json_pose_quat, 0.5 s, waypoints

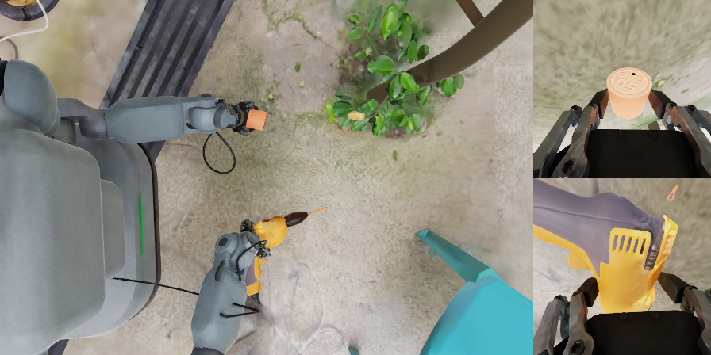R 354 -73 19, 23 5 -97, -47 88 -6, 87. L 365 309 31, 43 11 -90, 29 92 25, 61. Camera 371 22 1318, 1 7 -100, 100 -8 1
{"right": {"position": [0.354, -0.073, 0.019], "rotation": [0.118, -0.247, 0.962, -0.002], "gripper": 0.087}, "left": {"position": [0.365, 0.309, 0.031], "rotation": [0.206, 0.173, 0.959, 0.096], "gripper": 0.061}}

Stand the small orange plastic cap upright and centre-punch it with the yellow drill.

{"right": {"position": [0.352, -0.074, 0.028], "rotation": [0.117, -0.247, 0.962, -0.003], "gripper": 0.047}, "left": {"position": [0.368, 0.304, 0.061], "rotation": [0.217, 0.241, 0.938, 0.118], "gripper": 0.020}}
